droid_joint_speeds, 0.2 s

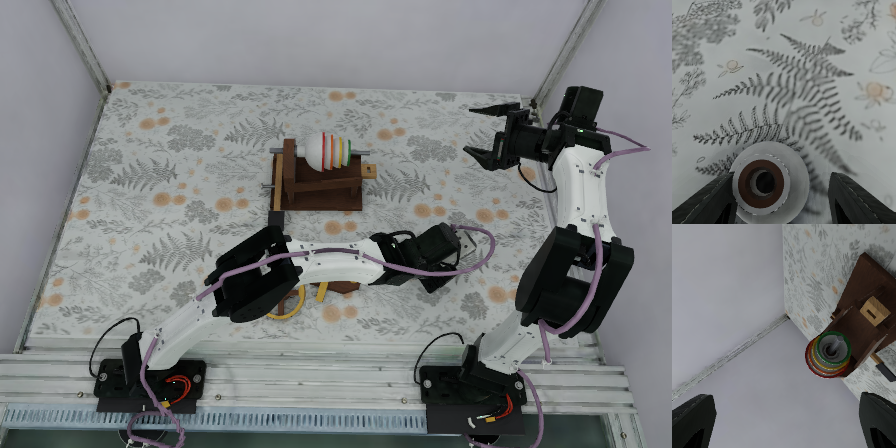R joints -18 94 82 -40 -58 70, 418 -290 263, 57 71 -41, -59 0 -81, 70. L joints -69 139 107 -14 -6 -6, 243 -271 35, 35 -60 -72, -87 -50 -1, 45. Camera -188 -18 956, 49 -2 -87, 1 -100 3

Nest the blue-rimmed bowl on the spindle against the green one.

[0.00, 0.00, 0.00, 0.00, 0.00, 0.00, 0.23, 0.00, 0.00, -0.01, 0.02, 0.00, 0.00, 0.52]
